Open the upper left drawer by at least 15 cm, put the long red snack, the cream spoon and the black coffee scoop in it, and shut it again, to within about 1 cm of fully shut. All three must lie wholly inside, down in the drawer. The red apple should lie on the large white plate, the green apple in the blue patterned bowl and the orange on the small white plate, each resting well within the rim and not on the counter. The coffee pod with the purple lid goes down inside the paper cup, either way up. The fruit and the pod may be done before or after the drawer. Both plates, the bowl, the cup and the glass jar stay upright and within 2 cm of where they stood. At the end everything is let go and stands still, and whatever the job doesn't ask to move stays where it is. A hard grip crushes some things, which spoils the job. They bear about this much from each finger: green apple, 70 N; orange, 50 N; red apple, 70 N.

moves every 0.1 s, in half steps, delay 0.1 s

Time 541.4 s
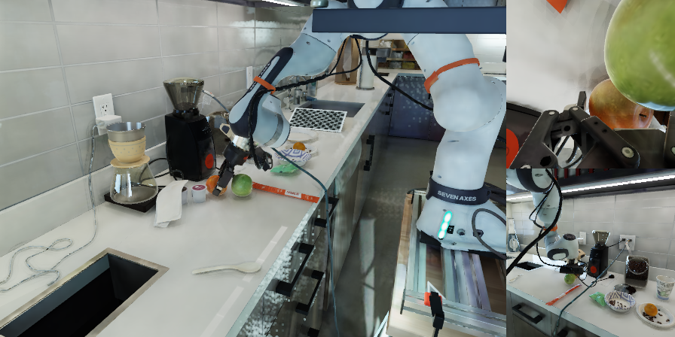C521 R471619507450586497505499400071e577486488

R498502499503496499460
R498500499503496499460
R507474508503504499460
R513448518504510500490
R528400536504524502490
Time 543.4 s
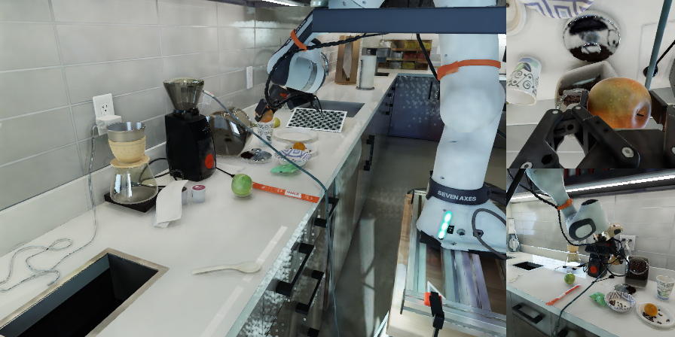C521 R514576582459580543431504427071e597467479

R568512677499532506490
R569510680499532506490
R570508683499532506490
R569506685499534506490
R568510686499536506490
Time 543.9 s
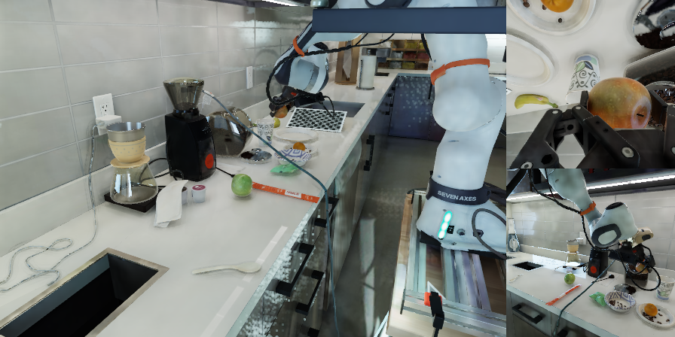C521 R531578614467579552418504443071e594476492

R565516687501536507490
R563532686501536507490
R563548686501538507490
R560572680502532505490
R555592673503526504490
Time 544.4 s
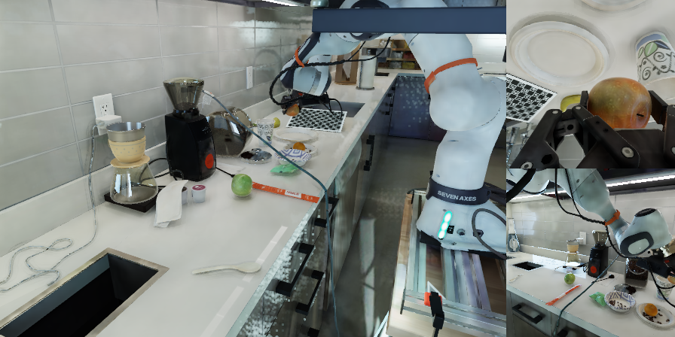C521 R545584642475578558408501460071e591491506

R543612652503516504490
R534624636501508503490
R517610607
R503590583
R489558558
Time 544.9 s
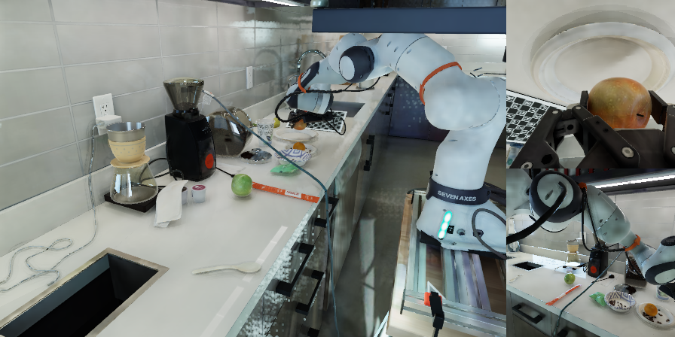C521 R557609665480578559405501468071e593520521

R481536540
R479520527
R482512520
R487502516
R491494513
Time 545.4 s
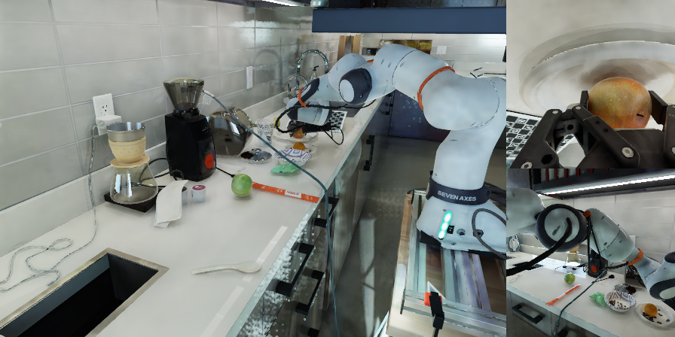C521 R556617669479577561405500467071e595533524

R494494508
R494494506
R495494504
R495494504
R496494503
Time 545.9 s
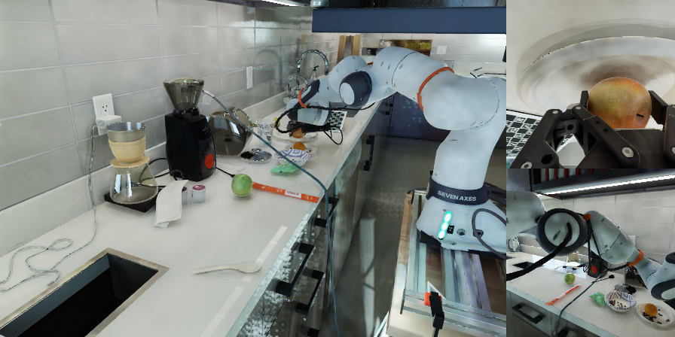C521 R555617669479577561406500467071e595535524

R496494503
R496494503
R496494503
R496494503498502499518
R496494503498502499518
R499494502498502499517
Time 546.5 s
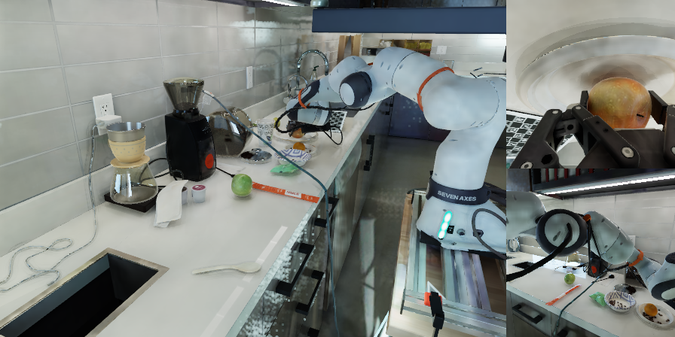C521 R555617670479576561405500467077e595535524

R499494502498502499511
R504466493
R506436485
R508418459474508493500
R511410429450514487500
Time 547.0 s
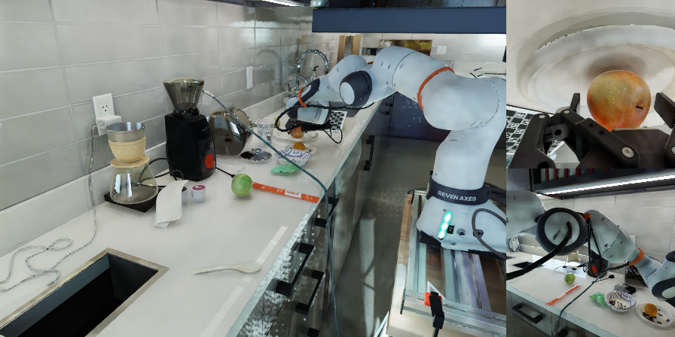C521 R555613670478577560405499467088e594531523

R500412377449516486500
R505428389464516487500
R500440352472514489500
R497456319474512489500
R492458287474512489500
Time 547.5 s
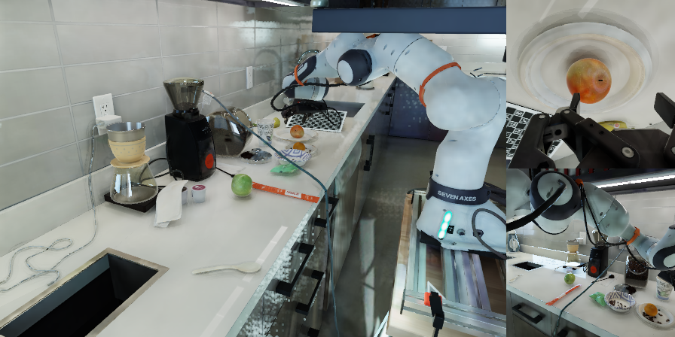C521 R550601657483588545404496471088e590515517

R486450268476512489500
R485444258477514492500
R489444254477514492500
R493446256479512493500
R496452257479512493500
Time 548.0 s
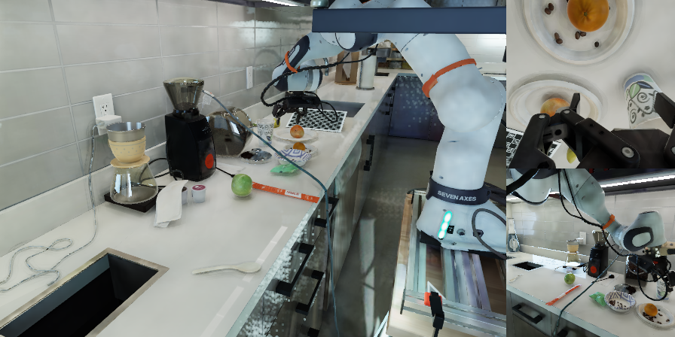C521 R538593624489593535403498474088e583491499

R495454259478512495500
R490462261478512495500
R486468263477512497500
R480478267477512497500
R475486271476512494500
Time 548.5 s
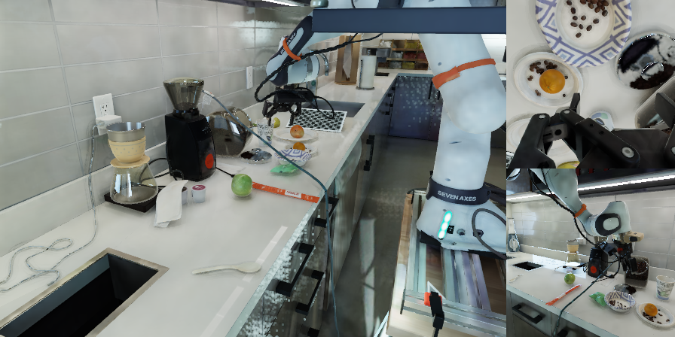C521 R526586584492596525403498477088e585473477

R470498277476512494500
R466504284478512495500
R459516294479512493500
R456524299479512493500
R448534306479512493500
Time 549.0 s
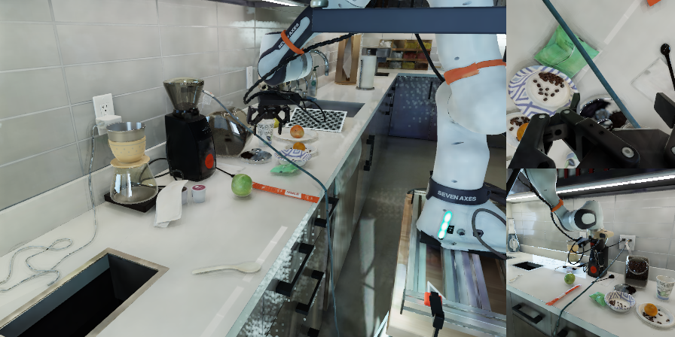C521 R511587547495599514402498481088e589467465

R444538313481510492500
R443540322481510492500
R444542334481512492500
R455540364483512493500
R464534394486512492500
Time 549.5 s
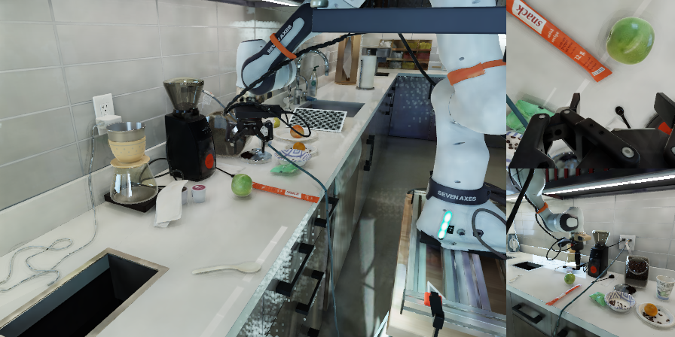C521 R496594515497600504402498482088e585467459

R482522436489512494500
R497512464494510494500
R509504482496510495500
R516500488496508495500
R516500488496508495500
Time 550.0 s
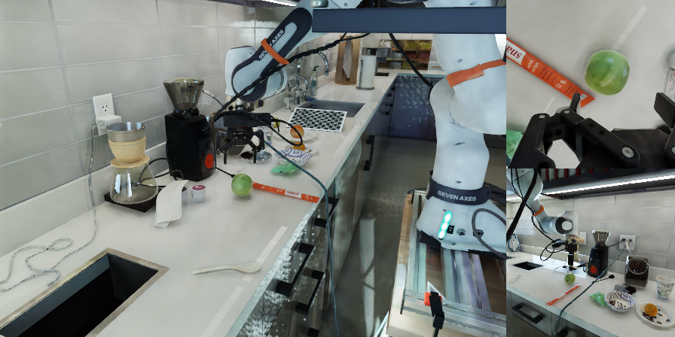C521 R492597508498600502401498483088e582469457

R517500486496508495500
R517500486496508495500
R518500487496508495500
R518500487496508495500
R518500487496508495500
R518500487496508495500
R518500487496508495500
R515498490496508495500
R511498492497504496500
R507496495
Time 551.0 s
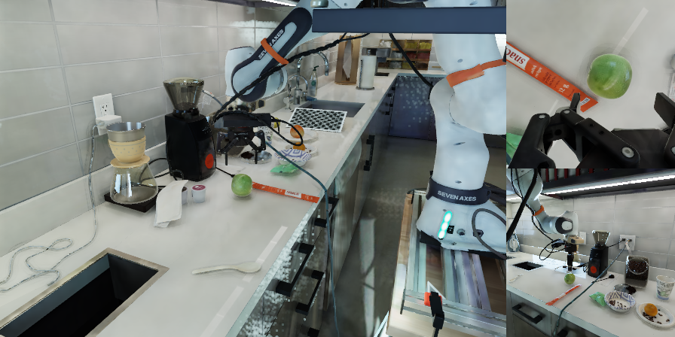C521 R493598507500600500401500486088e582469457

R505494498
R505494498
R504494500
R504494500
R503494499
R503494499
R503494499
R503496499
R503496499
R503496499
R503496499
R503496499
R502504496500514500500
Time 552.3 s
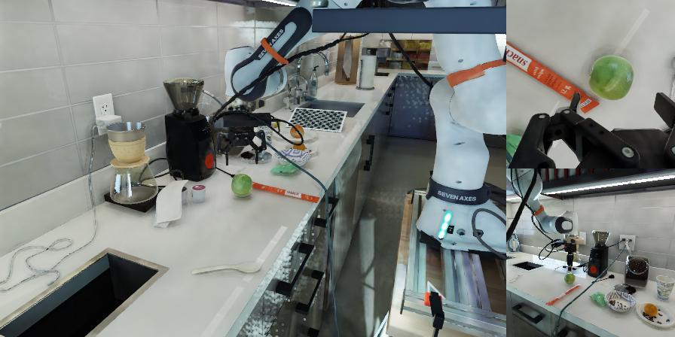C521 R494598506500600500401500487088e582469457

R500512496499526502500
R499524493499542502500
R501538494500552500500
R501568498503540499500
R499592502503524499500
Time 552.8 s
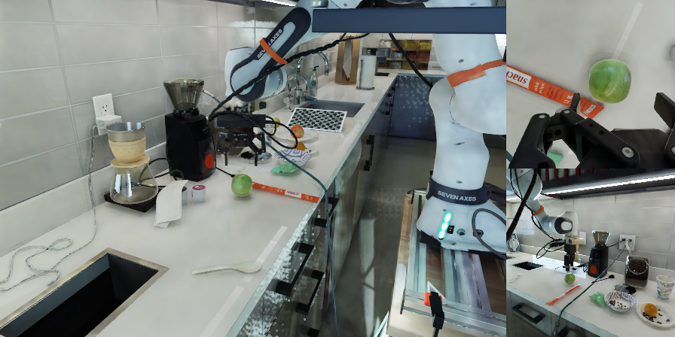C521 R493599505500600499400500507088e581470456

R496608507504512500500
R495614509504506502500
R494594508
R494572508
R492542511
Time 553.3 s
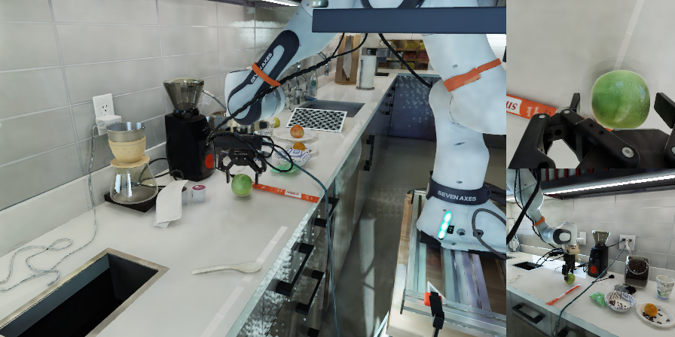C521 R495615504502600499401502516088e573476455

R489522512
R487512511502496505460
R486512509500496504460
R489512508500496504460
R492514507500496504460
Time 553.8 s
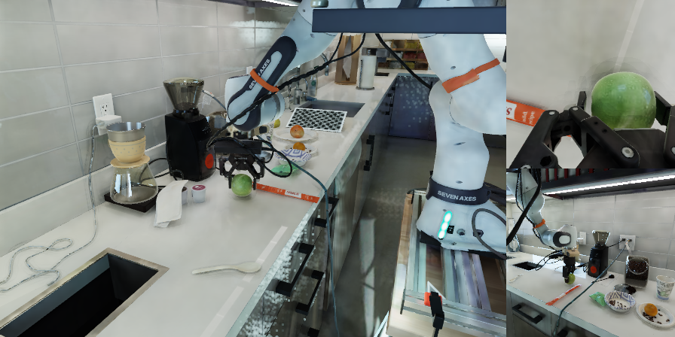C521 R494616505502600500401502517066e572478455

R492514507500496504460
R493514505501496503460
R501492514501496503460
R508470523501494503460
R529432543501494503490
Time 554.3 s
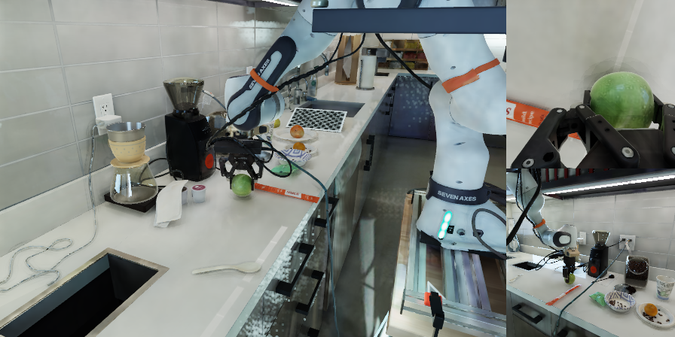C521 R494616505501600500401501517065e573476456

R549396560501494503490
R577372580499492502490
R599362590499492502490
R618376597497492501490
R629392603497492501490
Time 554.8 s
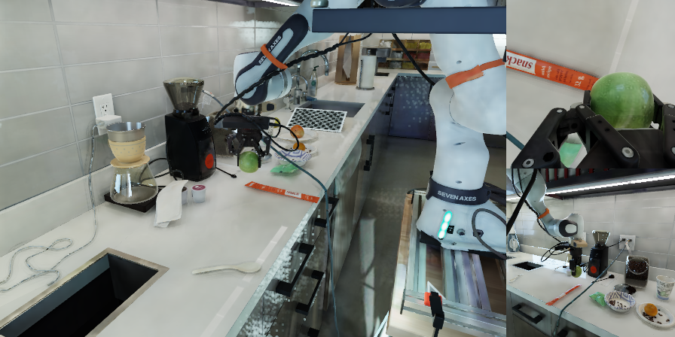C521 R503596521501600501402501518065e583469459

R633418608499492502490
R634436615499490502490
R631460620500490500490
R628476625500490500490
R615506632503490499490
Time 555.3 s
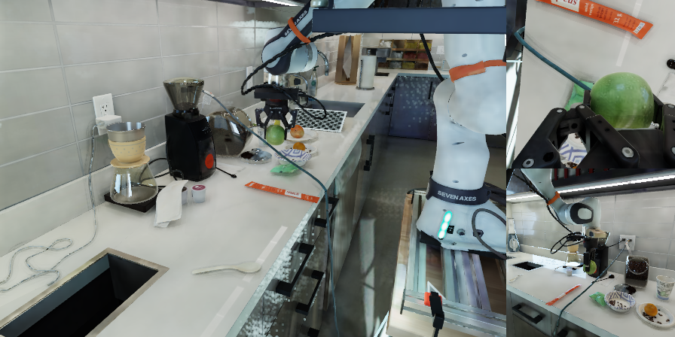C521 R526584544500600499402500518065e596463466

R605530638503490499490
R577570636503492499490
R550604640503492499490
R519630630505492498490
R496646618506492497490
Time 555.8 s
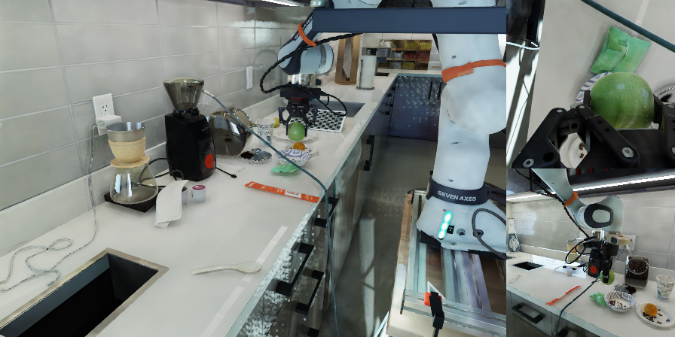C521 R544592566498600498402499517065e592468474

R483632591505492496490
R478610570504492497490
R481582551504492500490
R485560540505494503490
R490546531504494505490
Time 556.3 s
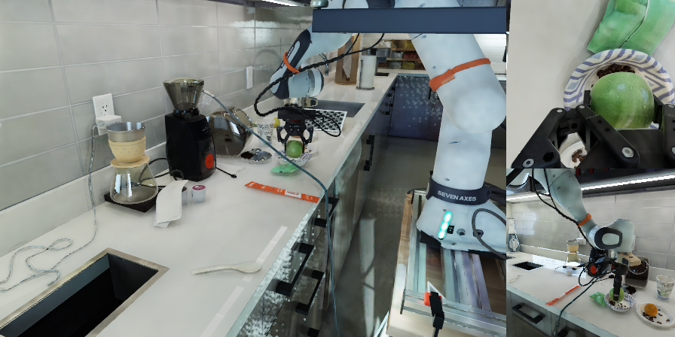C521 R542610575502600498401502516065e580479483

R493538526504494505490
R495528522503494504490
R498522521503494504490
R496516520503494504490
R497514519503496504490
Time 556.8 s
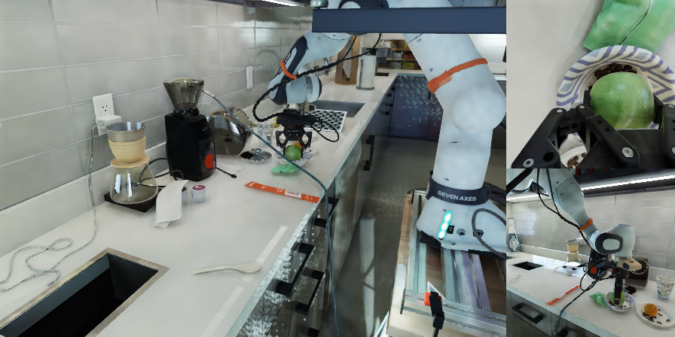C521 R542614576501600498401502516065e578483485

R497512519503496504490
R498514517503496504490
R498514517503496504490
R499514518503496504490
R499514518503496504490
R499514518504494502490
R498514517504494502490
R498514517504494502490
R498514517504494502490
R500514516504494502490
R500514516504496502490
R501512514
R501510514
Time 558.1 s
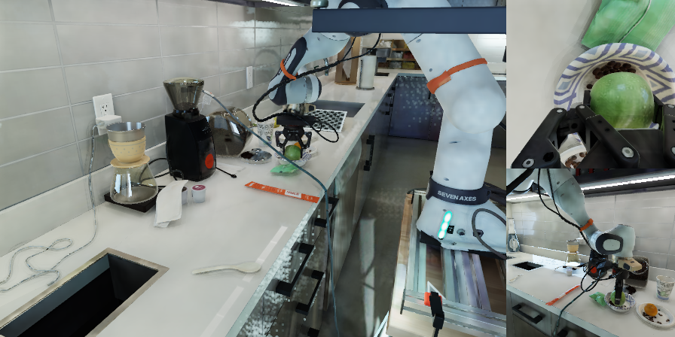C521 R541615577501600499401501515065e578483486

R500510513
R500510513
R500510513
R500510513
R501510512
R502510510
R502510508
R502510505
R502510505
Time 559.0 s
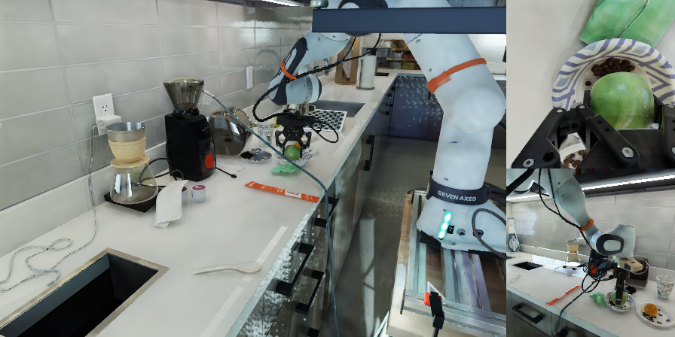C521 R541615578500600499401500515065e579483487

R503508504
R503508504502498501518
R503508504502498501519
R503508504500498500518
R504508502500498500512
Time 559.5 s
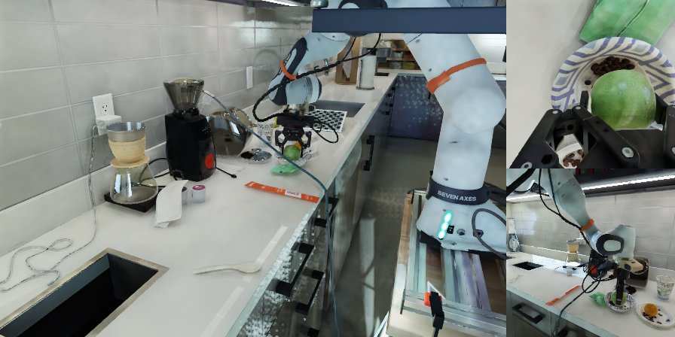C521 R541615578500600500401500515079e579483487

R501476498
R498446495
R490404476509472505500
R484370453516446509500
R475358423523424512500
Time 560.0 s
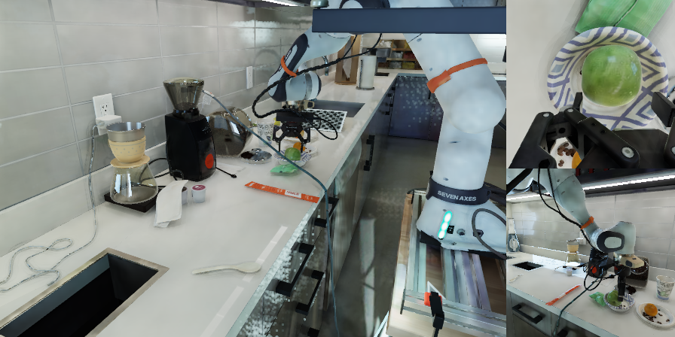C521 R538607580497600504400497505083e582479484

R470362395527414517500
R461384370527412517500
R453406355525412516500
R431436336522422514489
R414460327519434510489
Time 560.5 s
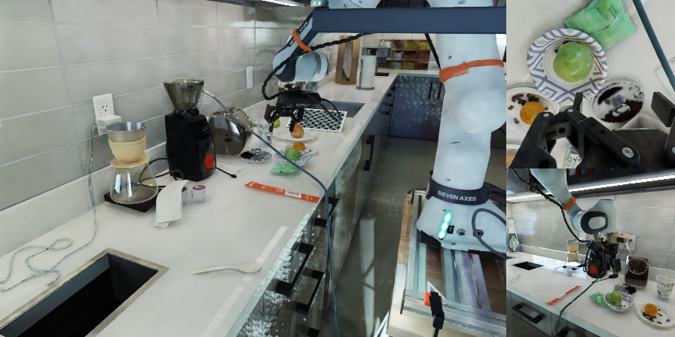C521 R525585564481597516412491454080e595465472

R399492325518444509492
R390516328517448507500
R388534336515452506500
R390542346516454504500
R388544354518456505500
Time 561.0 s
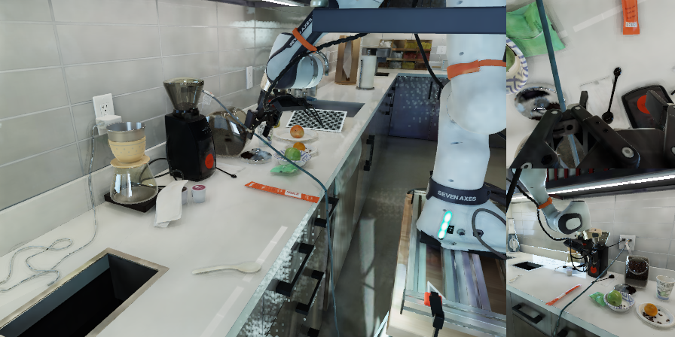C521 R500585534469594517432491427072e597462464

R385548359518456505500
R381550361518456505500
R376548363518456505500
R379544378518458505500
R384540390515462506500
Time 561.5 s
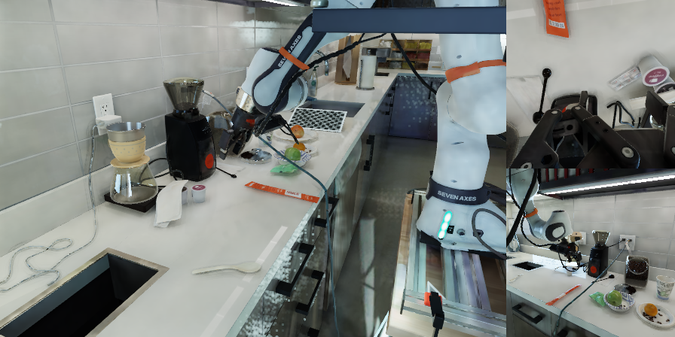C521 R478592506460590516453495412072e587467459

R411532420513470505500
R434526446512476502500
R461516475509484500500
R481508490507490499500
R490504497504494500500
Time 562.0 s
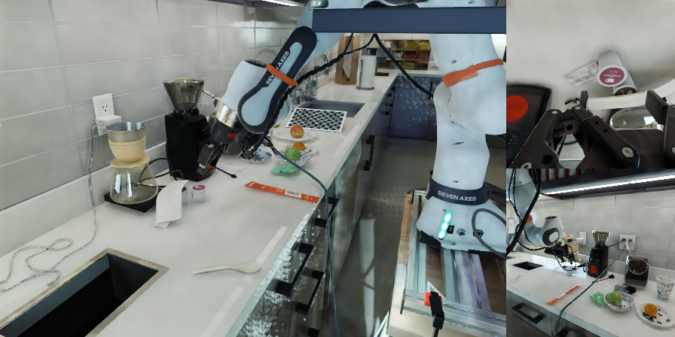C521 R466596495456589515464498407072e579472457

R497502496504494500500
R499504497504494500500
R500504496505494498500
R502504496505496498500
R502506496505496498500
R502506496504496500500
R502506496
R502506496
R502506496
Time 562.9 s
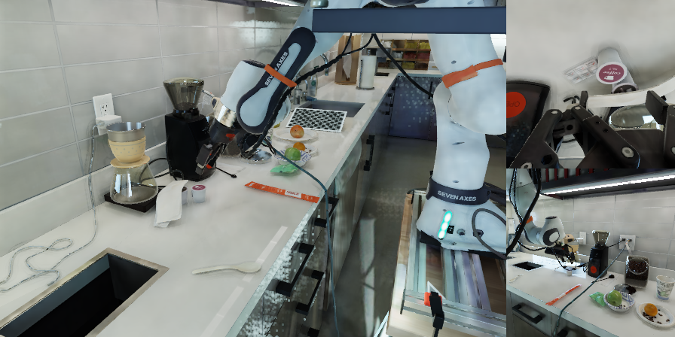C521 R465596495456588515465498406072e578472457

R502504496
R503504495
R503504495
R503502495
R503502495
R503502495
R503502495
R503502495
R504504497
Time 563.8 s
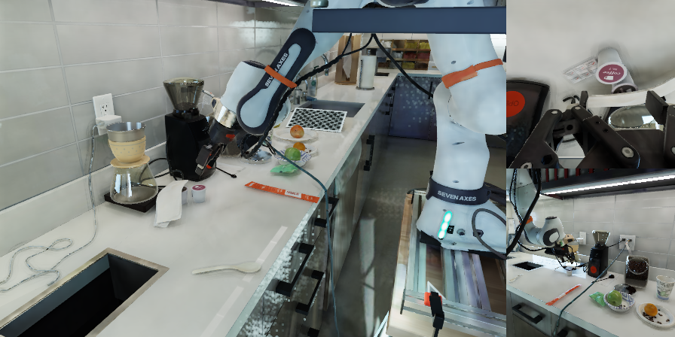C521 R465596495455588515466499406072e578472457

R504504500
R506502501
R505502503
R506500501
R506500501
R498520504
R493540505
R482564508
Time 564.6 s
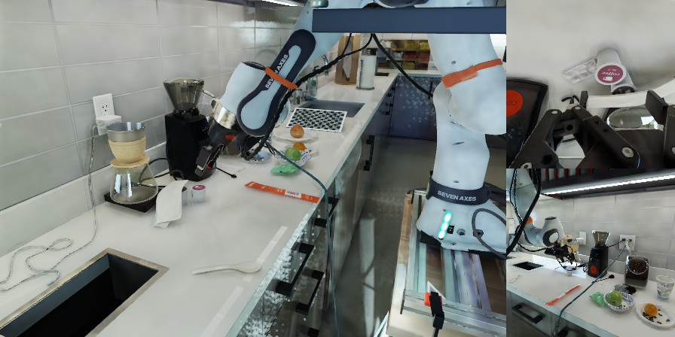C521 R465597495455588516467500406072e577473457

R472582510
R465584511
R461580513
R467560512
R472538510
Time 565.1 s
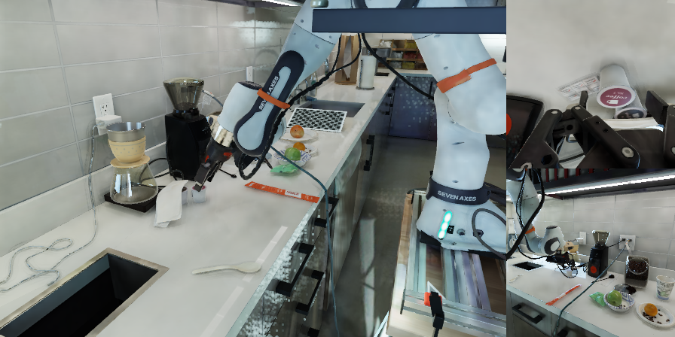C521 R462612496456588517467501406072e569481458

R478518507
R485504503
R487498502497500501460
R490496502496500500460
R493498501496500500460
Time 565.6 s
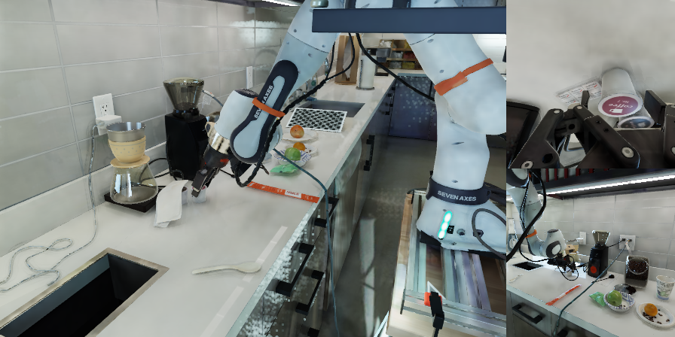C521 R460614497456588517467501406059e566484459

R496500500496500500460
R496502500496500500460
R496502500496500500460
R505474512496506500460
R512446525496512498490
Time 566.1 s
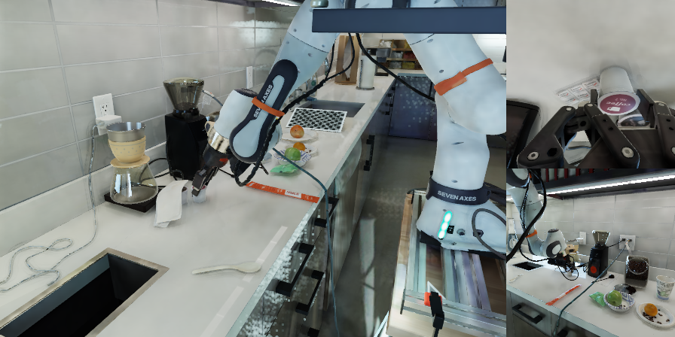C521 R460614497456588517467501406050e567483459

R530400550496522498490
R550362568496532498490
R574344583494540499490
R597344591492542498490
R616366601490536497490
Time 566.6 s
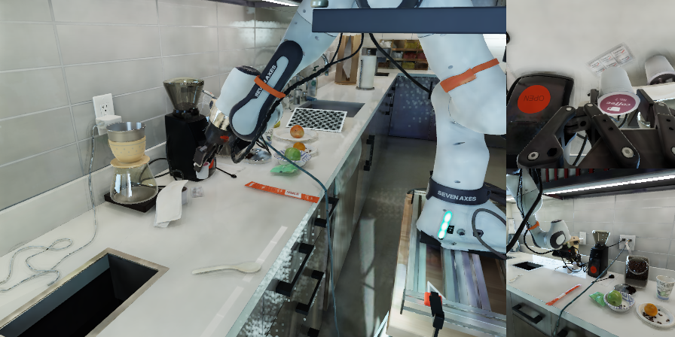C521 R463592513457587526452503412050e575475457

R628388612490530497490
R636418623490524497490
R638438628490520497490
R637456633490516497490
R634466635491514495490
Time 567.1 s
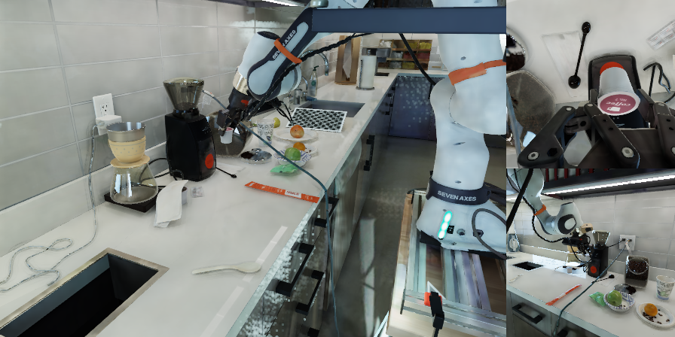C521 R482576537462587532439502421050e588466460

R629472635492512498490
R622474632491512500490
R618474631490512502490
R610472634490512502490
R601470638492510502490
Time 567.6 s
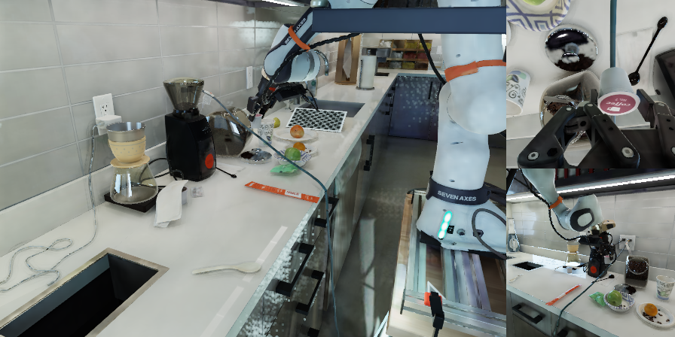C521 R509571571467588536430503428050e595464469

R593470643492510502490
R579480654494512503490
R563492666494512503490
R531512680494514503490
R504528691495514502490
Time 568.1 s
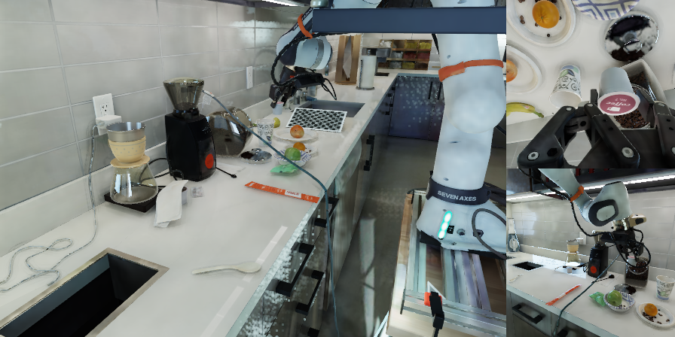C521 R528566600470588538424502435050e595469480

R467546696495514502490
R440560697495514502490
R417568680495512504490
R406570663494514506490
R413554628496512507490
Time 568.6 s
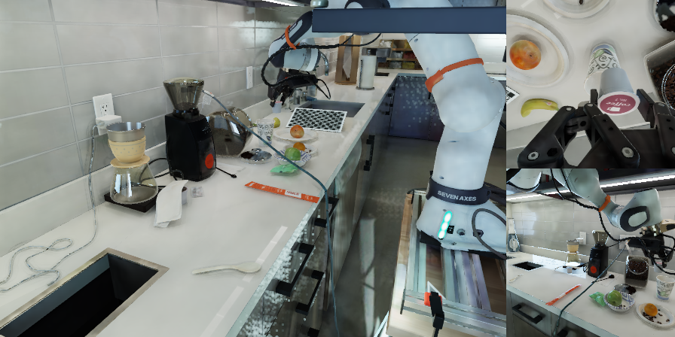C521 R525575630476589539419504442050e585488497

R421532601497508510490
R440506565499506511490
R465496540497504510490
R483494523495504509490
R492494514494504508490
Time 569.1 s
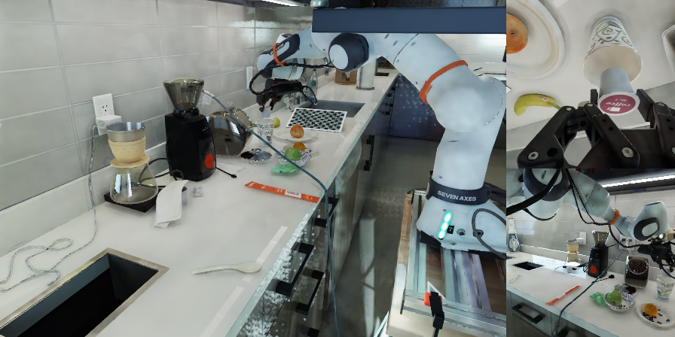C521 R515580642476588541418504443050e580505508

R497494510494504508490
R499496506492504507490
R500500504492504507490
R500500504492504507490
R500502504494504508490
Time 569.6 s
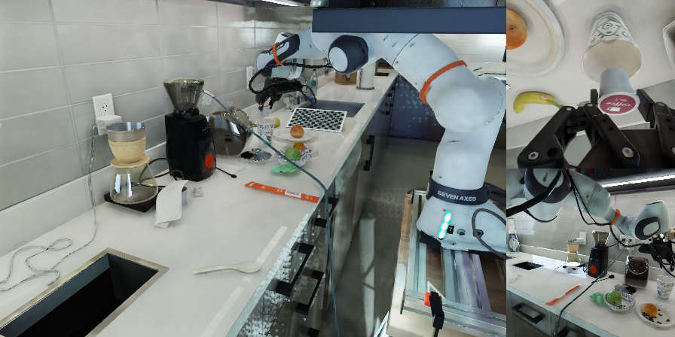C521 R515579642476588541418504443050e580507509

R500502504494504508490
R500500504494504508490
R500500504494504508490
R500500504494504508490
R500500504494504508490
R500500504494504508490
R500500504494504508490
R498500504494504506490
hold
R494500499
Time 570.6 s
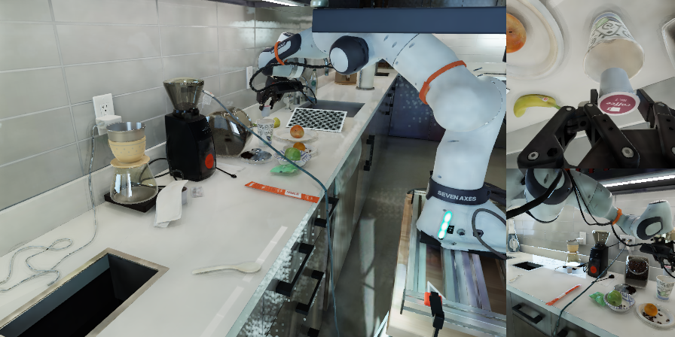C521 R516579643474588539417500445050e581508510

R495500497
R495500497
hold
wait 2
R500522500
R499540502
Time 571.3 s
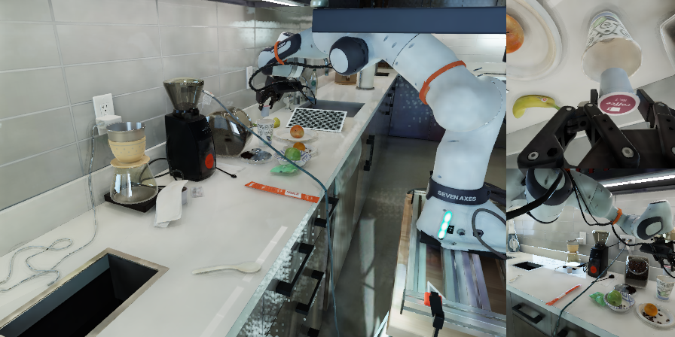C521 R515579643474588539416499445050e581509510

R501558503
R499566506
R499558511
R496546512
R496524512506498501490
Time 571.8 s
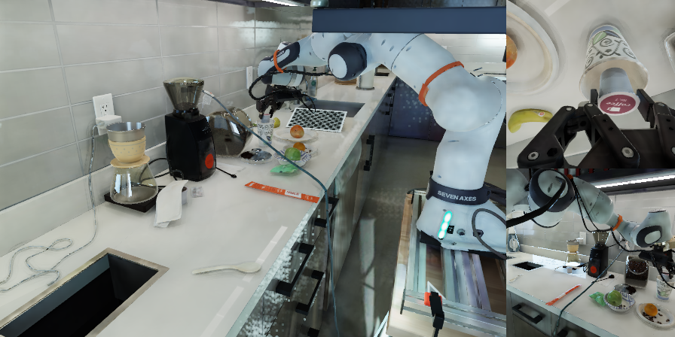C521 R516591642475590537416499446050e581512511

R497506510506498501490
R495496509506498501490
R496492507506498501490
R498494508
R499496506
